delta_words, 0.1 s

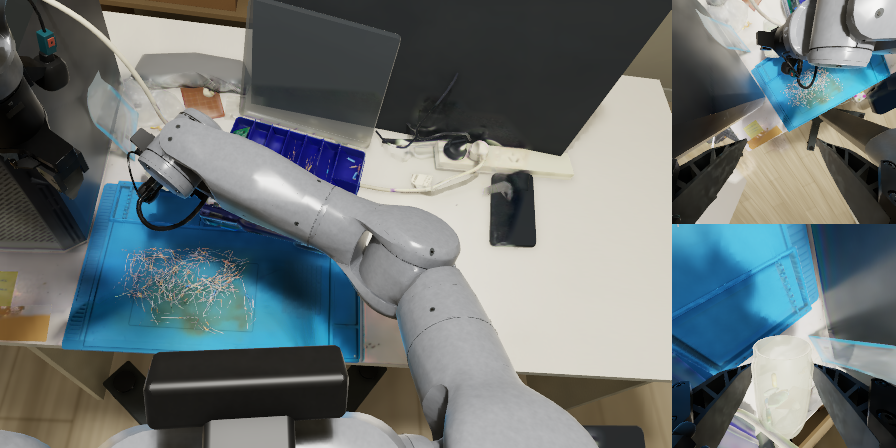R -182 788 518, -28 84 46, -77 -49 41, 56. L -257 532 325, 0 100 0, 86 1 -52, 83. Camera 843, 12 87 48, 99 -14 0

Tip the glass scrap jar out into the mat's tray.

R left 4 down 7 tipaway 2 ccw 5 tipright 3 close 12 L right 0 tipaway 0
